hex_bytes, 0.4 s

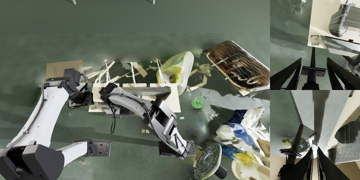R -13 655 163, 43 90 -2, 9 -1 100, 13. L -276 598 180, -1 100 1, 98 1 19, 64. Camera 1138, 0 91 41, 100 0 0

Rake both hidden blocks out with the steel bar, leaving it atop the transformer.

8C581A96C8168047F7FFF80080080080080080058E
